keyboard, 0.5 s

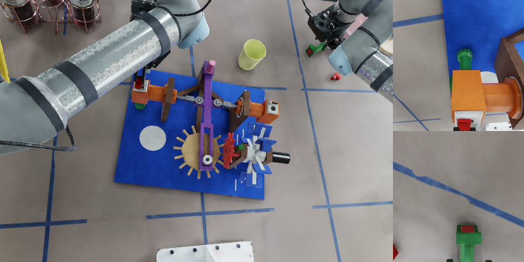R 614 786 655, 22 97 13, -48 -1 88, 40. L -2 680 384, -5 72 -70, 100 -1 -9, 14. Camera 850, 19 92 34, 98 -20 0

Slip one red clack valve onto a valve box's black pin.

R> d4 f19 w2 L> d4 s1 x14
